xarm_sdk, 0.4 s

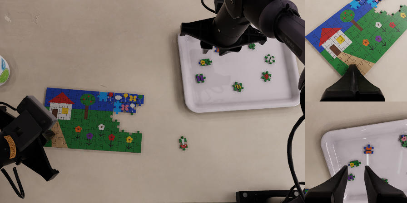R 340 -189 60, 1 2 -100, -5 -100 -2, 28. L 150 136 15, 33 -41 -85, -74 -67 3, 0. Camera -6 4 836, 28 -9 -96, 2 -100 9
right.set_servo_cartesian([340.4, -189.5, 59.6, -178.9, -0.6, -2.6])
right.set_gripper_position(236)
left.set_servo_cartesian([149.9, 136.2, 15.3, 177.9, -31.7, -46.7])
left.set_gripper_position(0)

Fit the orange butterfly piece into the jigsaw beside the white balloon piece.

right.set_servo_cartesian([357.6, -212.5, 47.7, -179.9, -0.1, -1.6])
left.set_servo_cartesian([145.1, 142.2, 9.7, 178.0, -29.7, -46.8])
